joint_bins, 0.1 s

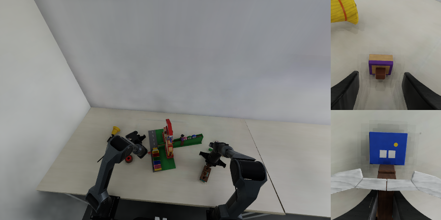R joints 1 104 -49 1 39 24, 283 -293 36, -1 0 -100, -42 -91 0, 16. L joints -29 129 -52 -79 -56 16, 416 266 36, 65 57 -50, 66 -75 -1, 50. Camera -93 -7 906, 69 4 -72, 10 -99 3

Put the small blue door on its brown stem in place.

128 128 128 128 128 128 0 128 128 128 128 128 128 130
